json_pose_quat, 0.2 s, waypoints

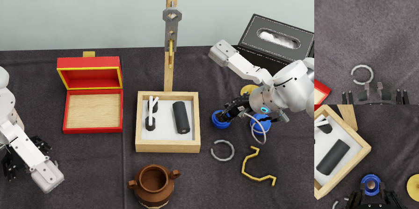R 603 -145 45, 35 36 -86, 71 -70 0, 29. L 454 290 51, -2 -2 -100, -71 71 0, 17. Camera 89 13 838, 56 0 -83, 1 -100 0
{"right": {"position": [0.603, -0.145, 0.045], "rotation": [0.102, -0.890, -0.374, -0.241], "gripper": 0.029}, "left": {"position": [0.454, 0.290, 0.051], "rotation": [0.015, 0.384, -0.923, 0.006], "gripper": 0.017}}

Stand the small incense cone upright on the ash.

{"right": {"position": [0.606, -0.141, 0.034], "rotation": [0.102, -0.890, -0.374, -0.239], "gripper": 0.028}}
